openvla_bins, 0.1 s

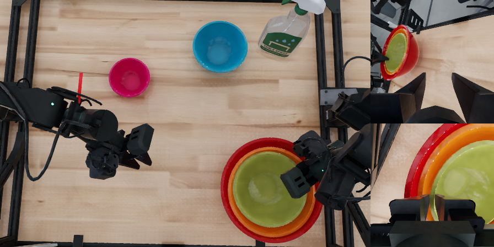R 292 126 822, -25 28 93, -84 41 -35, 9. L -101 91 749, 63 55 56, -77 29 57, 36. Camera 929, 1 -18 -98

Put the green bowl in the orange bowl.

128 128 128 129 129 128 69 128 128 128 128 128 128 115
